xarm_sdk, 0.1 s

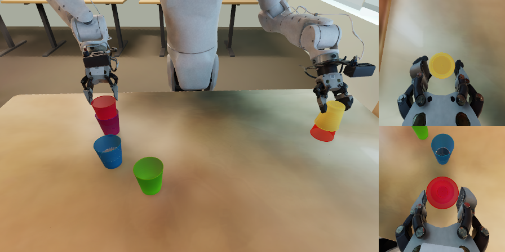R 358 -279 127, 67 20 -71, 28 -96 0, 74. L 382 460 109, 70 11 -71, 15 -99 0, 59. Camera 972 -17 509, -78 2 -62, 2 100 1
right.set_servo_cartesian([357.8, -279.3, 127.5, -179.6, -44.4, 16.0])
right.set_gripper_position(526)
left.set_servo_cartesian([381.8, 460.2, 108.8, -179.9, -44.8, 8.8])
left.set_gripper_position(421)

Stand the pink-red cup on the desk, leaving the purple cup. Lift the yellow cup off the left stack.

right.set_servo_cartesian([360.0, -278.3, 168.1, -180.0, -44.8, 16.3])
right.set_gripper_position(434)
left.set_servo_cartesian([382.9, 461.1, 149.7, -179.5, -45.4, 8.5])
left.set_gripper_position(322)
